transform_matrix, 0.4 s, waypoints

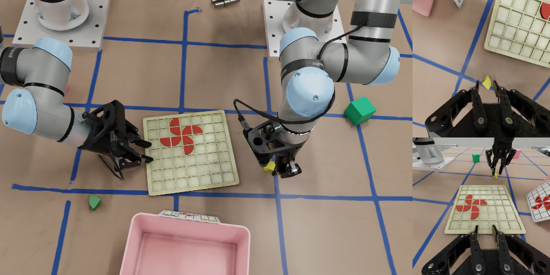R 456 -83 19, -11 70 -71, 99 16 0, 40. L 483 224 28, 0 0 -100, -91 -41 0, 39. Camera 866 10 817, -50 6 -87, 0 100 7
right matrix: -0.113 0.988 -0.109 0.456 0.696 0.156 0.701 -0.083 0.709 0.003 -0.705 0.019; gripper: 0.040
left matrix: 0.415 -0.910 -0.004 0.483 -0.910 -0.415 -0.002 0.224 0.001 0.004 -1.000 0.028; gripper: 0.039

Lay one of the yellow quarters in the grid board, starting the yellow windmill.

right matrix: -0.112 0.988 -0.109 0.456 0.696 0.156 0.701 -0.083 0.709 0.003 -0.705 0.019; gripper: 0.039
left matrix: 0.417 -0.909 -0.004 0.482 -0.909 -0.417 -0.002 0.224 0.001 0.004 -1.000 0.028; gripper: 0.000
